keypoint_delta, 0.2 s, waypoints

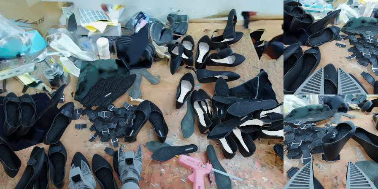R -50 1216 375, -4 61 79, 100 -1 5, 83. L -275 1148 277, -32 64 70, 91 1 41, 30. Camera 1277, 0 87 49, 100 -1 0

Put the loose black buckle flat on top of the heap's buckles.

R501506507494499500503499501 L500500500505500501496500498
